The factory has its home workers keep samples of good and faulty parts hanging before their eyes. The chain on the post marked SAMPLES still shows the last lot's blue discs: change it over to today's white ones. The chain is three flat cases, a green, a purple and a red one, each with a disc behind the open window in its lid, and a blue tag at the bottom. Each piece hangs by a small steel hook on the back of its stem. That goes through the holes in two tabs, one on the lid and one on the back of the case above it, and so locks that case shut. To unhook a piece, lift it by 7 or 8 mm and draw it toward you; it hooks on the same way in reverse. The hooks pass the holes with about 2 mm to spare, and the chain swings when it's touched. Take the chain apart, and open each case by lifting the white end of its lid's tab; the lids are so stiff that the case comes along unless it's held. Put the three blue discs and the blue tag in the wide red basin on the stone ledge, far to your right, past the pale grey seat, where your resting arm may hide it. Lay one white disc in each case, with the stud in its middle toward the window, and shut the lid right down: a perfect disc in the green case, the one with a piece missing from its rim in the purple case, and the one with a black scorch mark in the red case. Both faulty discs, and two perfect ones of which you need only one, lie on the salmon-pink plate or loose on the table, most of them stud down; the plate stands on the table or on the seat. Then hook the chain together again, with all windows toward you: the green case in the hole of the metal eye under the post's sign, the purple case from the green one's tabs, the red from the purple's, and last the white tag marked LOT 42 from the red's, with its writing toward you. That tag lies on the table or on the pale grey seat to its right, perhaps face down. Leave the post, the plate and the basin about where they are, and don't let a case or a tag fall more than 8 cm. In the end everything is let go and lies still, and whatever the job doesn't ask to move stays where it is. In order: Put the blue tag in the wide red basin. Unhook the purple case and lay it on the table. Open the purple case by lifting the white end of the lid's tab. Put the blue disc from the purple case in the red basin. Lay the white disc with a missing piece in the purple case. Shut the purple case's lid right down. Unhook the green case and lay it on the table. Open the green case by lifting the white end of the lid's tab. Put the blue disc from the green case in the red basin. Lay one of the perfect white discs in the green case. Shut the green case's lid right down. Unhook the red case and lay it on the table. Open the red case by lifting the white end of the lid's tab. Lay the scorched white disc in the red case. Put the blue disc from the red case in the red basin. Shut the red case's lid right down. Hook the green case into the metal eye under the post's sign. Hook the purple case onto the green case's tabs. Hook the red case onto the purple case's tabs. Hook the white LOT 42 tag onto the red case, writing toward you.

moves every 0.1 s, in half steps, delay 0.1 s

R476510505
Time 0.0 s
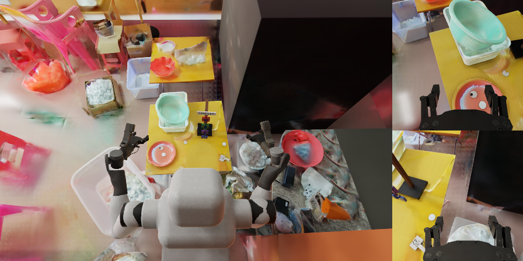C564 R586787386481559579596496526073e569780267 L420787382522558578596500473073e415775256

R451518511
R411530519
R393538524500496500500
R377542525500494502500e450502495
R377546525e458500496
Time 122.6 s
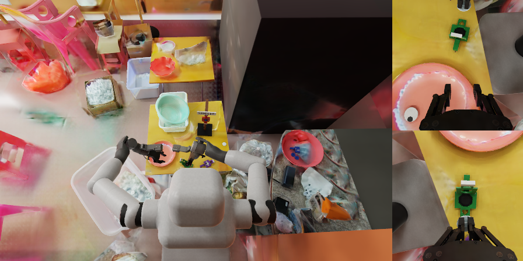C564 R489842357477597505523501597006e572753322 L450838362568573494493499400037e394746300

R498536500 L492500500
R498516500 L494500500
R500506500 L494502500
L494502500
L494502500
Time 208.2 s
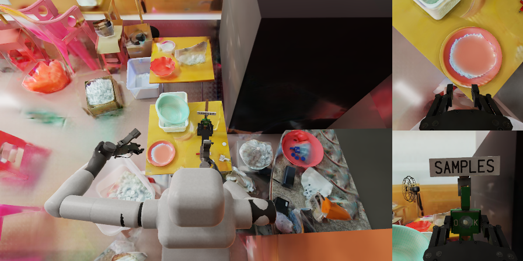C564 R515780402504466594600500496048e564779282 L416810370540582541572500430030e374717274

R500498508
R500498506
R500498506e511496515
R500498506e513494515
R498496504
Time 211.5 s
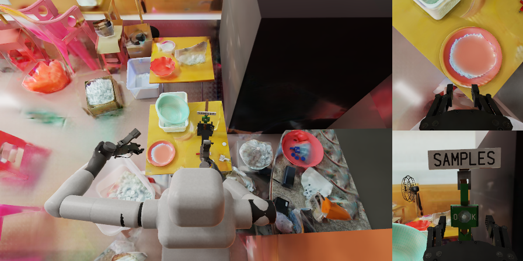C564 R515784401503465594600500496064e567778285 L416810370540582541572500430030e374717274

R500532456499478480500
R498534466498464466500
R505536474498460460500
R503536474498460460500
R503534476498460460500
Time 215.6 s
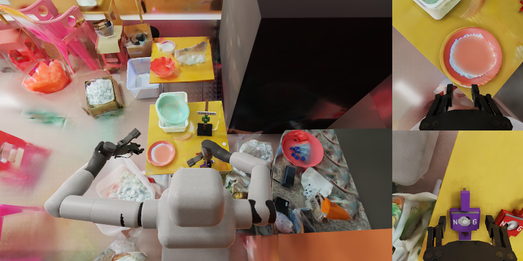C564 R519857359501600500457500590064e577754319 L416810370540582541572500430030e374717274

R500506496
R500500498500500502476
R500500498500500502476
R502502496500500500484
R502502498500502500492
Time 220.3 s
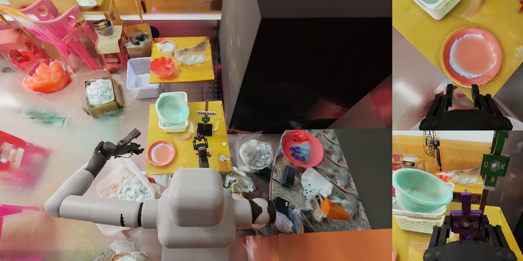C564 R508802386492501600599494508048e571780266 L416810370540582541572500430030e374717274

R537502512497526514490
R521502511498516508490
R515502523500508504490
R514500537
R511498553
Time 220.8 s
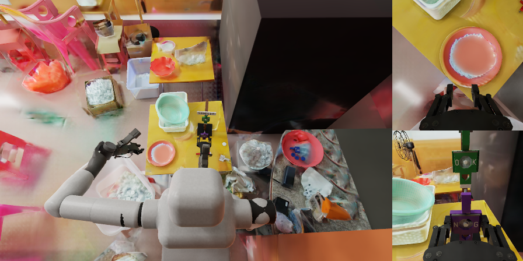C564 R514802390504502600600501496048e564781267 L416810370540582541572500430030e374717274

R507498562
R505496552
R504498538e502496538
R503500518e507496524
R500498506
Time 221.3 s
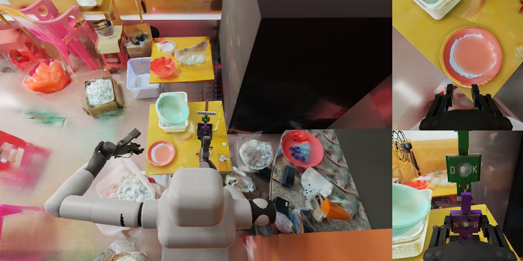C564 R515802401505502600600501495048e563780276 L416810370540582541572500430030e374717274

hold
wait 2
R500502508
R499504514
R499500514
R501498510
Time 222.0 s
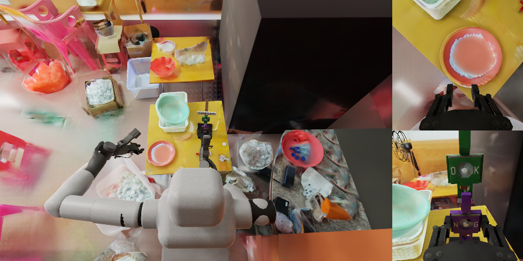C564 R515802403505501600600501495048e563780278 L416810370540582541572500430030e374717274

R503498510e511496517
R501498510e513496519
R498496508
R498498506
R500498508
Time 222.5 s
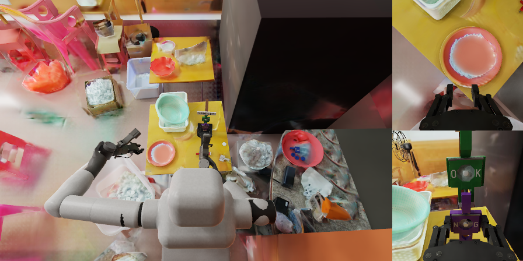C564 R515802405505501600600501495048e564779281 L416810370540582541572500430030e374717274

R501498510
R501498510
R501500510e509496518
R501500510e511494517
R500500508
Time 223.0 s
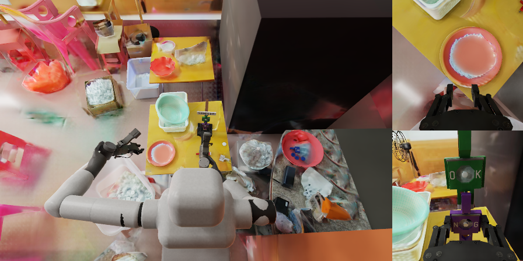C564 R515802408505501600600501495048e564779283 L416810370540582541572500430030e374717274

hold
hold
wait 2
R500504500
R500508500
R498510496
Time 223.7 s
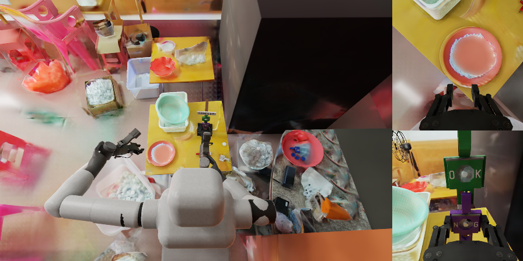C564 R516803408505501600600501495048e564778285 L416810370540582541572500430030e374717274

R496508494
R496504494
R498502496e506498504
R498502498498500500518e506498504
R498500500498498498518
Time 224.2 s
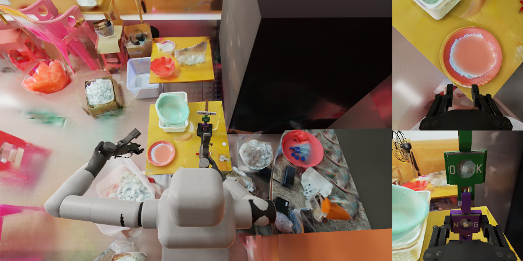C564 R515804407505502600600501495049e564778285 L416810370540582541572500430030e374717274

R500500498500500500513
hold
hold
hold
hold
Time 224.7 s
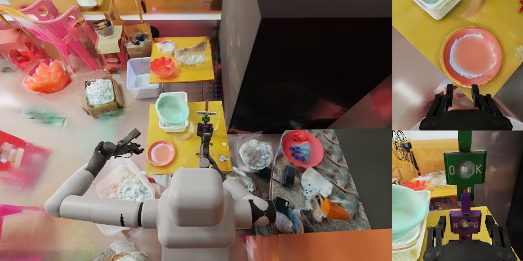C564 R515804407505502600600501495064e566778284 L416810370540582541572500430030e374717274

R497500478
R497500454
R495506446498498498500
R497512448
R496512464497480490500
R495516476495462480500
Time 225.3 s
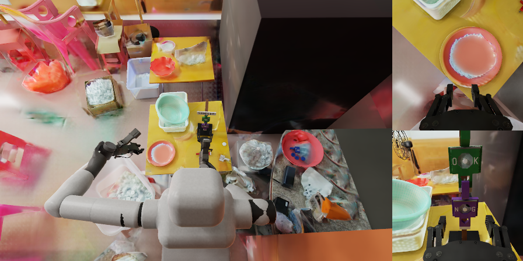C564 R514805397502502600600499498064e570779279 L416810370540582541572500430030e374717274

R505518484494454472500
R497520484494450472500
R499520488494450472500
R499520488494450472500
R501522490494450472500e555464519
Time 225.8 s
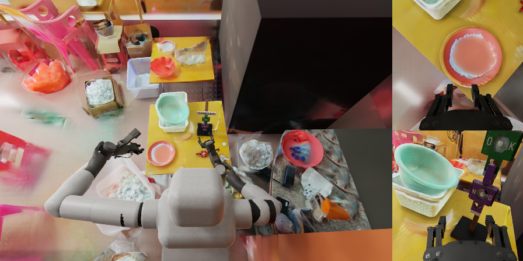C564 R512811392461513591588478541064e591772280 L416810370540582541572500430030e374717274

R501522490496450470500e543466524
R506524492492458466500
R508526494488462463500
R497524488484462461500
R499522490484466459500
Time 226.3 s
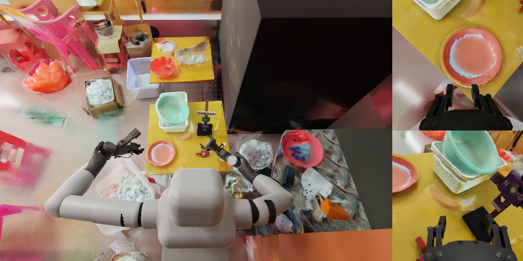C564 R512821387434542562550462578064e602761289 L416810370540582541572500430030e374717274

R499520490484466459500
R499522488484466457500
R502524492484466457500
R497524490482466459500
R500528492479480455500
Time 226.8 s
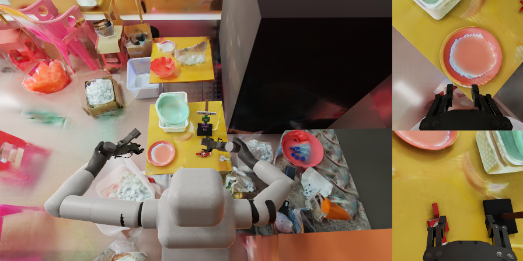C564 R512829383442575532507466594064e599754304 L416810370540582541572500430030e374717274

R501530490477492451500
R495528484475496451500
R497530486475500449500e412486567
R499530488475500449500e397484562
R497530488475500451500
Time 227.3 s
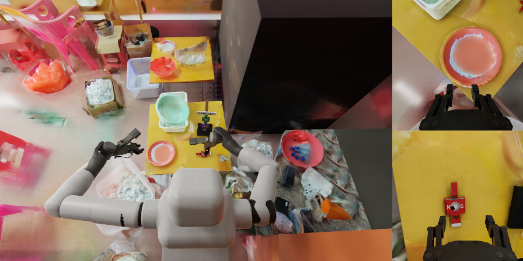C564 R513837379478597511494487599064e584750319 L416810370540582541572500430030e374717274

R504534496482500463500
R504538498489500477500
R510538499495502488500
R504532500
R504520498
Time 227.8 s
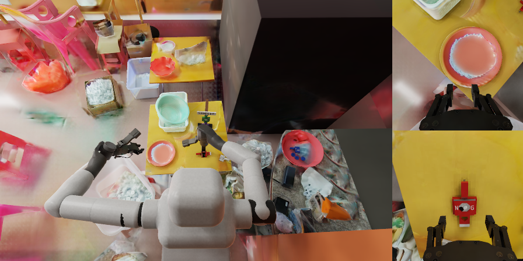C564 R513845377501600500492500600064e564748327 L416810370540582541572500430030e374717274

R500506496
hold
hold
R500522500
R500546500500498502500
R502546496
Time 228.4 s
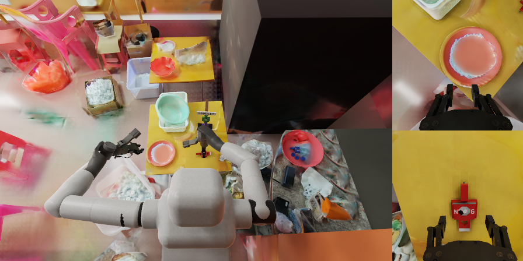C564 R513851377500600500491500600064e561750326 L416810370540582541572500430030e374717274

R504530498
R500522500
R500524498
R500516498
R500504498
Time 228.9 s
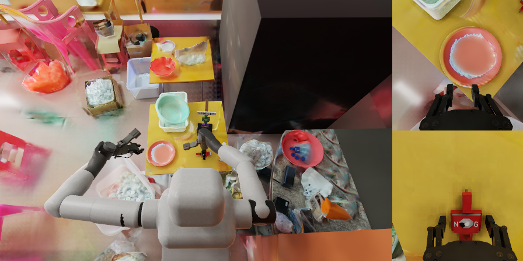C564 R513857377501600500491500600064e557752324 L416810370540582541572500430030e374717274

R498500500500500502476
R498500500500500502476
R500500500500502500485
R500500498498502500492
R500500498498500500492
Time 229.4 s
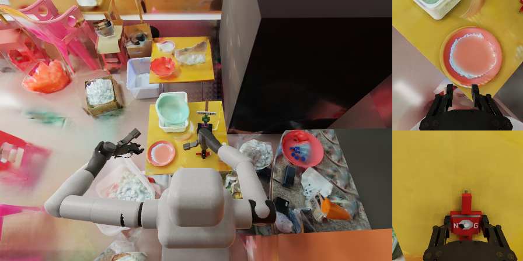C564 R513858377500600500491500600048e557752324 L416810370540582541572500430030e374717274

R500500498500500502492
R500494498
R500488498
R498456500
R498426504
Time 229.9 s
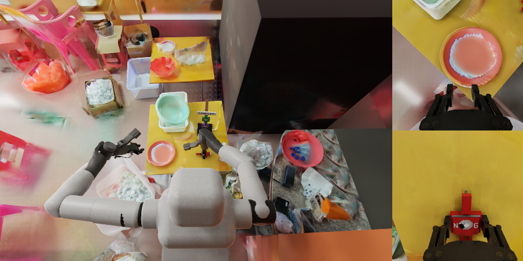C564 R514856376500600500492500600048e559752324 L416810370540582541572500430030e374717274

R496448508
R494482504
hold
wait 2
R500476498
R500454498
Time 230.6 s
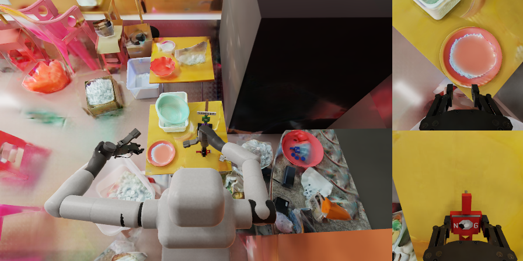C564 R513846376500600499492501600048e567749325 L416810370540582541572500430030e374717274

R498450508507498512490
R497456510513498521490
R500470508522498535490
R494480504527496547490
R500486500527498549490
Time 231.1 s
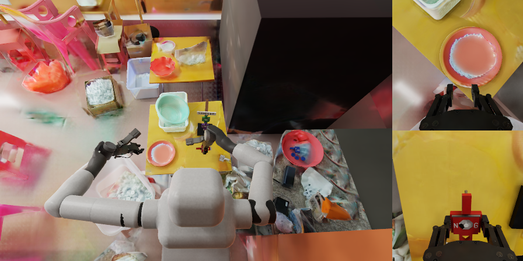C564 R513837379480597512491486599048e581749321 L416810370540582541572500430030e374717274

R498484502527498549490
R498484504527500549490
R502486506527506547490
R504490504522518543490
R502492502516528543490
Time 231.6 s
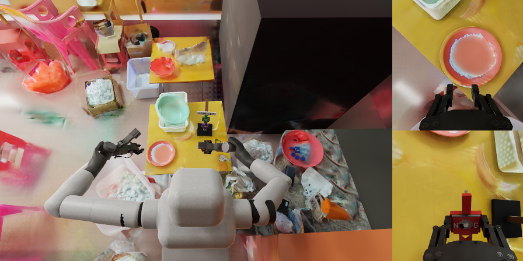C564 R512832381442573536505459591048e599756302 L416810370540582541572500430030e374717274

R500490502516530543490
R504492504516532543490
R506494504516532543490
R506496504516532541490
R504496504514534539490e461546446
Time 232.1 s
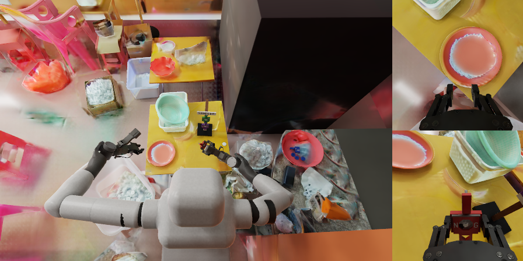C564 R512828383433535566550455574048e599765286 L416810370540582541572500430030e374717274

R504496504512538537490e451546449
R506496504508544534490
R506496504504546530490
R502494504504548530490
R502494504504548530490
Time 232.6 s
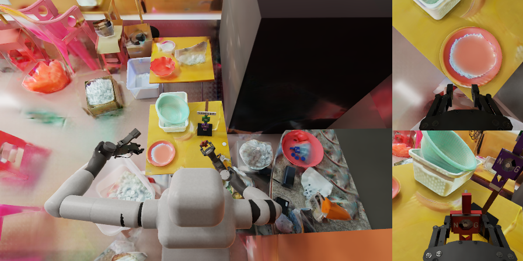C564 R513825386459511590586471543048e585775275 L416810370540582541572500430030e374717274

R500494502504548530490
R504494504504548530490
R502498504502542528490
R504500506501540524490e414512495
R504500508501530516490e436506504
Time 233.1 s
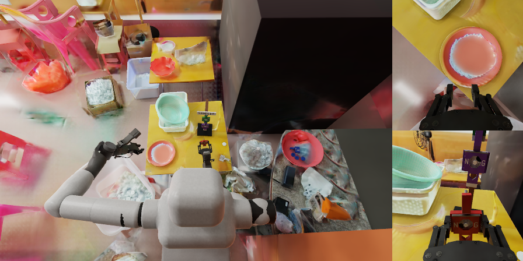C564 R514823387493502600599493507048e568780271 L416810370540582541572500430030e374717274

R500500508501518512490
R505498526500508504490
R502496540
R507496554
R505498560
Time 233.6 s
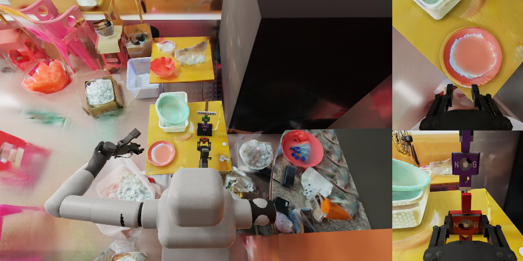C564 R514823392504502600600499496048e558781275 L416810370540582541572500430030e374717274

R505496550
R504498538e494490542
R503500520e502494528
R498496508
hold
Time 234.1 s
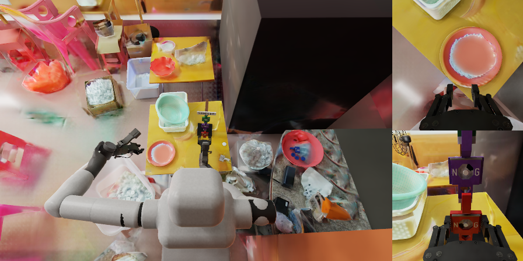C564 R515823402505502600600499495048e556779284 L416810370540582541572500430030e374717274

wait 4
R500500508
R503502516
R499500514
R501500510
R500500508
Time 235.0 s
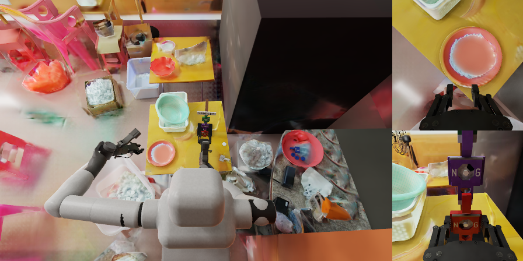C564 R515823404505502600600499495047e555778286 L416810370540582541572500430030e374717274

R500498508e505494520
R500496508e505494520
R496494508
R498498508
R499498510
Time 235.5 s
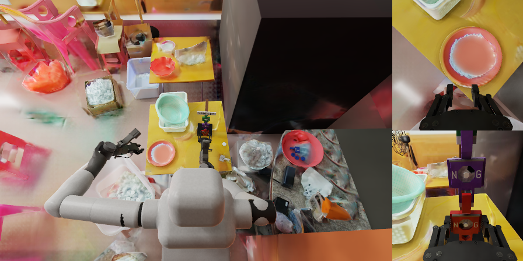C564 R515823406505502600600499495047e556777289 L416810370540582541572500430030e374717274

R499498510
R498500508
R500502508e499492520
R500502506e499492520
R496500504
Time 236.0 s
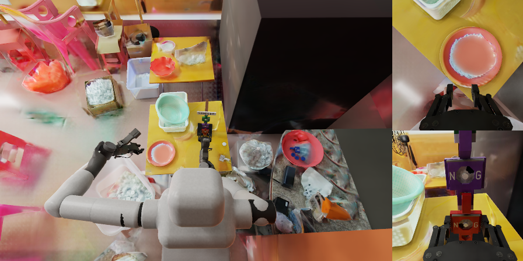C564 R515823408505502600600499495047e555777291 L416810370540582541572500430030e374717274

hold
hold
hold
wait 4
R500504500
R500508500
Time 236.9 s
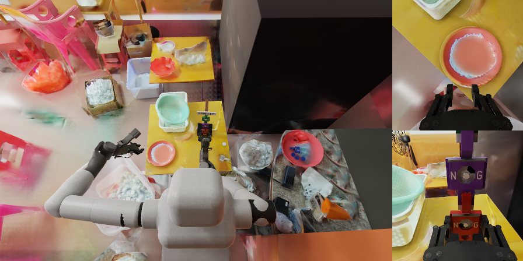C564 R515823408505501600600499495047e555776292 L416810370540582541572500430030e374717274

R500508498
R500508494
R500504496
hold
R500502498500500500518
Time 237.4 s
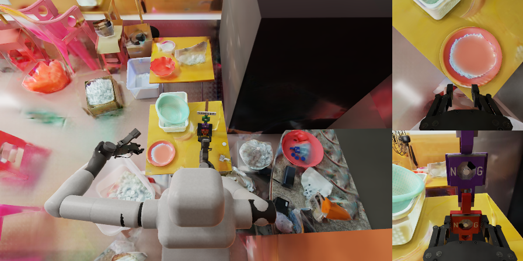C564 R515825408505501600600499495047e554776292 L416810370540582541572500430030e374717274

R500502498500500500518
R500502498500500500513
hold
hold
hold
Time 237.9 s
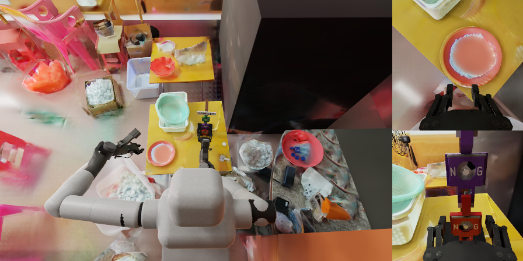C564 R515825407505501600600500495064e555776292 L416810370540582541572500430030e374717274

hold
R499502476
R498502456
R501506446
R505506448
R510508461493484488500e571502478
R511510475487470477500e603494484
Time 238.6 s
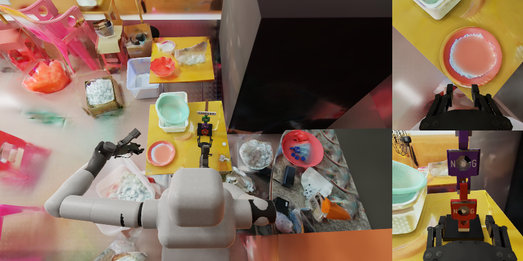C564 R515826396500504600600496500064e565777285 L416810370540582541572500430030e374717274

R519506483486460471500
R517508479484456469500
R527512480484458467500
R523508485486458469500
R523504487486456469500
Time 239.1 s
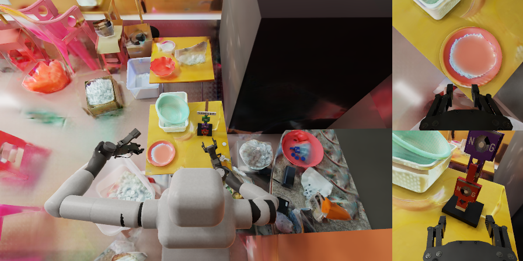C564 R520830392470521593590473535064e589772284 L416810370540582541572500430030e374717274

R527506486484456467500
R533506484482460469500
R535506480478464469500e553452511
R550510467466472472500e550450503
R564506462459482474500
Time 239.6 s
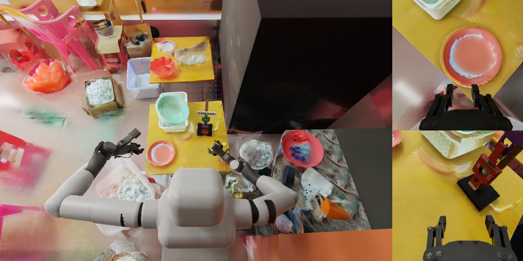C564 R529835383448554566557464574064e607757288 L416810370540582541572500430030e374717274

R570504460456486472500
R566504456457484474500
R566506454457484474500
R570508458458486472500
R558504467465488478500
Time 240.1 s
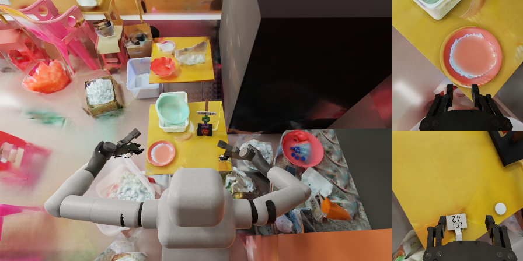C564 R545839371457585532540486590064e614747292 L416810370540582541572500430030e374717274

R551506473471490482500
R533506486481494487500
R516506495490496493500
R508510496496498496460
R506514498498500498460
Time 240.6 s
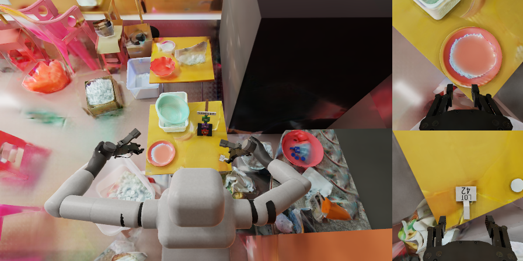C564 R554840366467594512533500595058e614743298 L416810370540582541572500430030e374717274

R504520498500500500471
R502526498500500500490
R502520496
R500508498e496510494
hold
